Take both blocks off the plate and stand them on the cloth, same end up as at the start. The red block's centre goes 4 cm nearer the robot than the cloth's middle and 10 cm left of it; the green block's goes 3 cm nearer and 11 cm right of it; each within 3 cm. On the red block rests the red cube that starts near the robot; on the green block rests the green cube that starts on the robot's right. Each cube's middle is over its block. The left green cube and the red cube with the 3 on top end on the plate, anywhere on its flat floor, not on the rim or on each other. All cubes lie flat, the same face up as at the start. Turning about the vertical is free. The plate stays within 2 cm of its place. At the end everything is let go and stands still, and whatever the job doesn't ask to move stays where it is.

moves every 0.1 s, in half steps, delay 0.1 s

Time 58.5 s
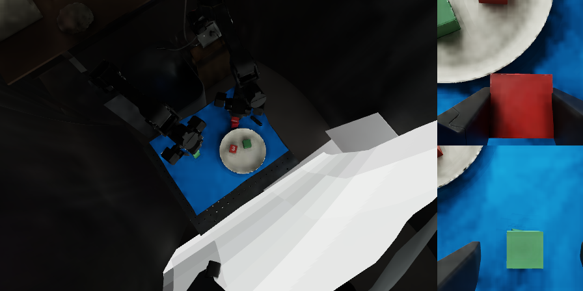C580 R478727288533591474439499421053 L519739322490589455402499520025

L500510500
L500510500
L500510500
L500510500
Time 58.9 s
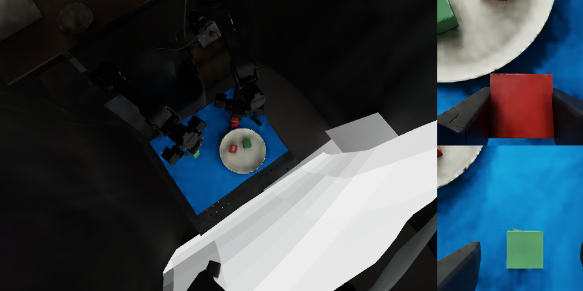C580 R478727288533591474439499421053 L519741322490589455402499520025

L500510500
L500510500
L500510498
L500510498
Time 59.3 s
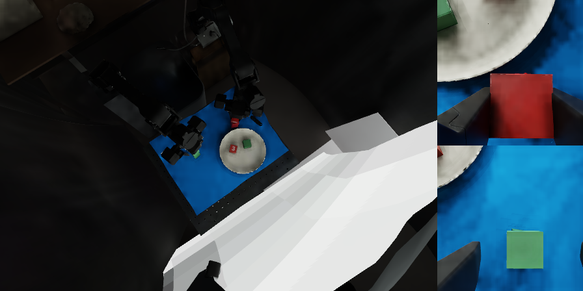C580 R478727288533591474439499421053 L519743322490589455402499520025

L500506500
hold
hold
hold
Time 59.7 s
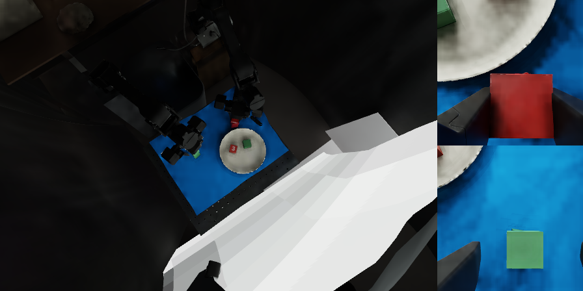C580 R478727288533591474439499421053 L519744322490589455402499520025

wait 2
L500498500498500500529
L500500500500500500529
L500500500500498500521
hold
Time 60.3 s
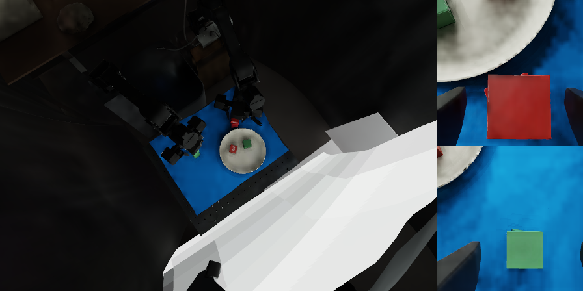C580 R478727288533591474439499421053 L519744322490588454402499520055

hold
hold
hold
L502488500
L500478502
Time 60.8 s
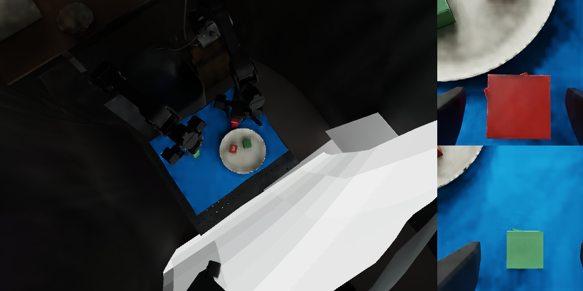C580 R478727288533591474439499421053 L519743322490588454402499520054

L498470500
L498470500
L500468500
L500474502
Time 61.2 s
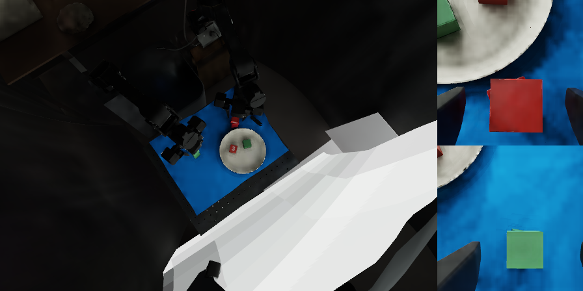C580 R478727288533591474439499421053 L519737322490588454402499520054

L500472502
L500472500
L500470500
L500470500
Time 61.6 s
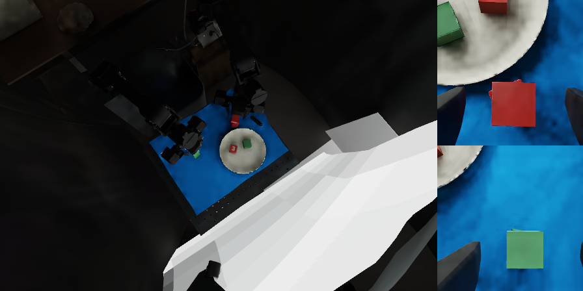C580 R478727288533591474439499421053 L519731322490588454402500520054

L500470500
L500474500
L500486500
hold
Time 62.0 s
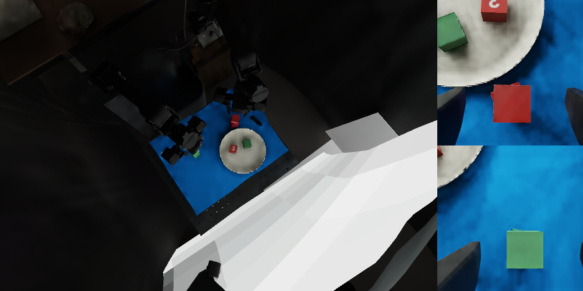C580 R478727288533591474439499421053 L519726322490588454402500520054

hold
hold
hold
hold
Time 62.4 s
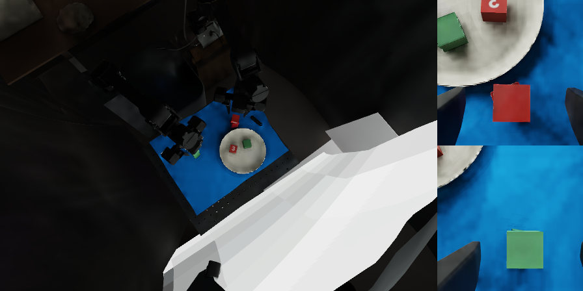C580 R478727288533591474439499421053 L519727322490588454402499520054

hold
hold
hold
hold
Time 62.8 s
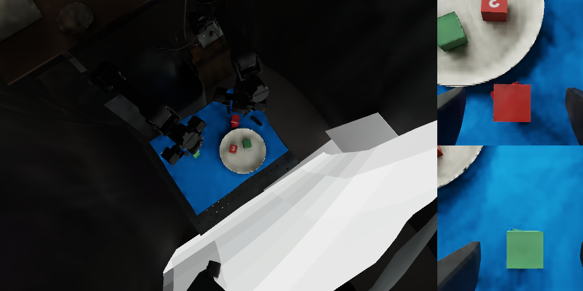C580 R478727288533591474439499421053 L519727322490588454402499520054

hold
hold
hold
hold
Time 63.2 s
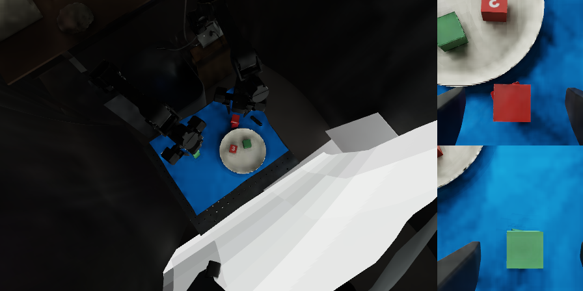C580 R478727288533591474439499421053 L519727322490588454402499520054

hold
hold
hold
hold
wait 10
done
